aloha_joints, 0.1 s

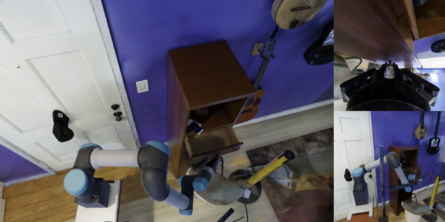R joints -279 -23 86 -196 -39 -111, 787 210 -55, 54 71 -46, 52 15 84, 15. Camera 446 -258 1325, 1 51 -86, 100 -1 0
[-4.864, -0.403, 1.504, -3.416, -0.673, -1.936, 0.17]

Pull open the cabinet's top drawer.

[-4.888, -0.408, 1.505, -3.391, -0.657, -1.961, 0.00]
